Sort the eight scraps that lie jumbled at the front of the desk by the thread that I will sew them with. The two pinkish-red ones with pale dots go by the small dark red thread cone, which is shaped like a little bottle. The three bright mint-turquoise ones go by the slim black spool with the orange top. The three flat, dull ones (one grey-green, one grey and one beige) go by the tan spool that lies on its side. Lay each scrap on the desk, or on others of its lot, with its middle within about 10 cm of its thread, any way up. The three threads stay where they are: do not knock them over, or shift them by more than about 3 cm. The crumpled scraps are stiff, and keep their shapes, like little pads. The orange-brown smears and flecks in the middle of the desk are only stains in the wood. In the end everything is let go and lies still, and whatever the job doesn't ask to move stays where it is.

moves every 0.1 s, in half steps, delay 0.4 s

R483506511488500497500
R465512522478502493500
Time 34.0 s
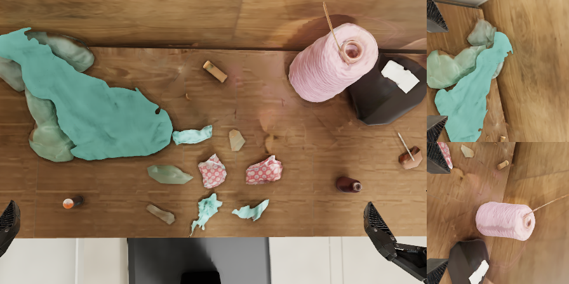C585 R585627243480560578596498527108e577583112 L416626246520558579596503473108e427590115

R445506550480502495491
R462498540492500501492e542582594
R480482531504496502493e519526539
R500496506
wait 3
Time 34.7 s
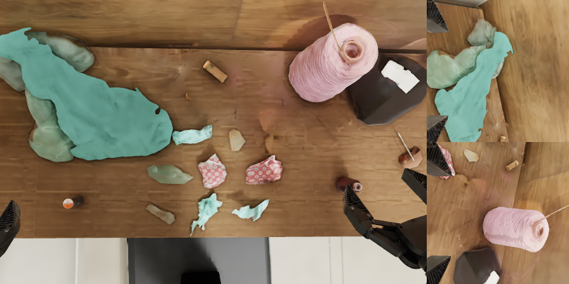C585 R577631248483571568597500525102e587598129 L416626246520558579596503473108e427590115

R487508515490502497500
R472518530480502493500
R443518580478496493495
R442550592463500488495e685430733
R423572609449502487491e675406787
R423598611435508480493e625408823
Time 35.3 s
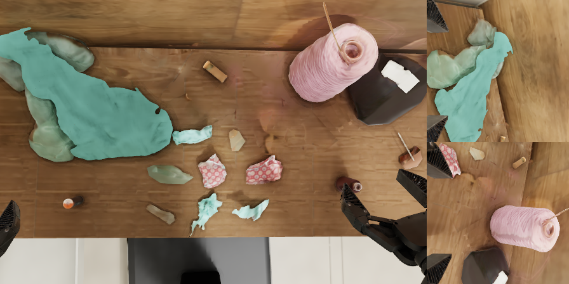C585 R574633250484575564597500524100e592602141 L416626246520558579596503473108e427590115

R434626592420516471488e549426830
R445642580413522461491e476444812
R435638542409524456486e425458775
R415624511411522456490e406442753
R400598470430518464493e414450686
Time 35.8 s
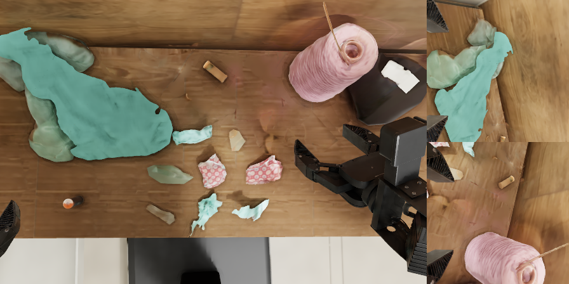C585 R554639267477581554595508529091e608601173 L416626246520558579596503473108e427590115

R400576442452514469500e428464623
R422558447477508479500e448484565
R446540465494500492500
R479520489
R490506495
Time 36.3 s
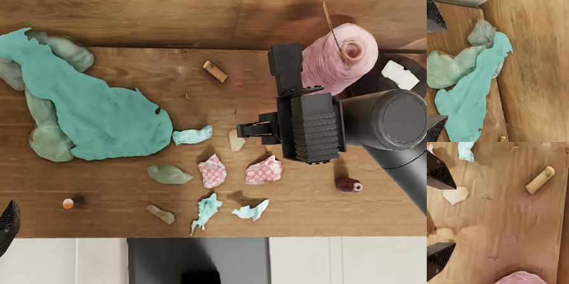C585 R533662269495600507599505511076e598596215 L416626246520558579596503473108e427590115

hold
hold
hold
R498506500502500502482
R498510502502500502482
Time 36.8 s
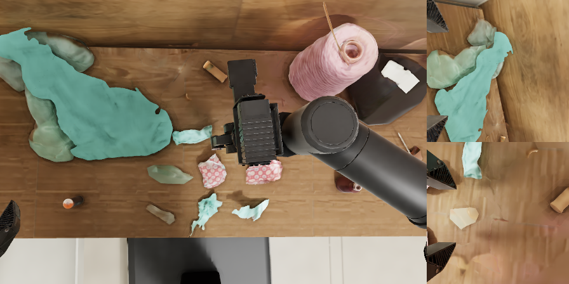C585 R524668263501600500600499508075e591595222 L416626246520558579596503473108e427590115

R502510502500500500486e507480514
R502508504500500500494e509470521
R506504508
R504506504
R500510502
R500508502e505478516
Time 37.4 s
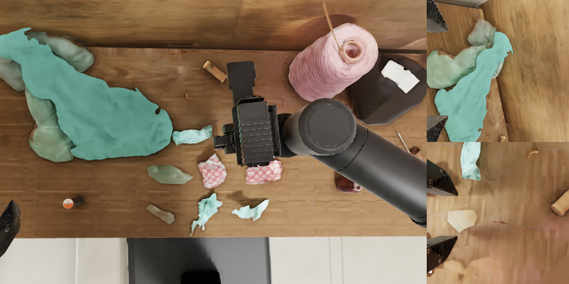C585 R523670264500600501600500508058e592593223 L416626246520558579596503473108e427590115

R500508500e505474518
R506506504
R500508500
R500510500
R500510500e501486510
